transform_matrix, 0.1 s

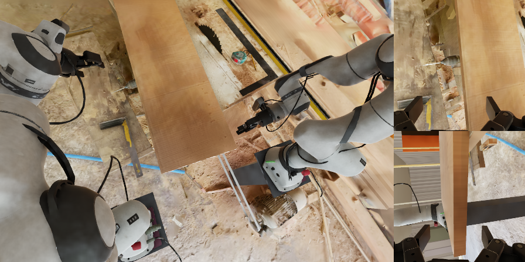R 203 -217 75, -9 97 -24, -6 -24 -97, 76. L 561 308 287, 21 -43 -88, -11 -90 42, 88. Camera 67 186 969, 21 -22 -95, -35 -93 14
right matrix: 0.994 -0.057 -0.094 0.203 0.078 -0.245 0.966 -0.217 -0.078 -0.968 -0.239 0.075; gripper: 0.076
left matrix: 0.971 -0.110 0.212 0.561 -0.008 -0.902 -0.431 0.308 0.239 0.417 -0.877 0.287; gripper: 0.088

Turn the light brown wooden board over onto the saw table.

right matrix: 0.994 -0.056 -0.095 0.203 0.078 -0.245 0.966 -0.217 -0.078 -0.968 -0.239 0.075
left matrix: 0.978 -0.101 0.185 0.635 0.044 -0.758 -0.651 0.255 0.206 0.645 -0.736 0.233
